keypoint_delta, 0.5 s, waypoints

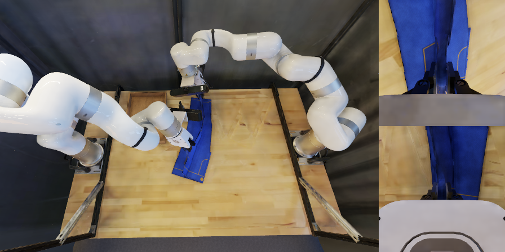R 53 786 554, 35 93 -11, -93 36 10, 12. L -13 788 266, 35 93 -13, 88 -37 -31, 12. Camera 890, -1 90 43, 100 1 0

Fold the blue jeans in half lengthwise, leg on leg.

R493508502491504502513496500 L494508501490503504511495497
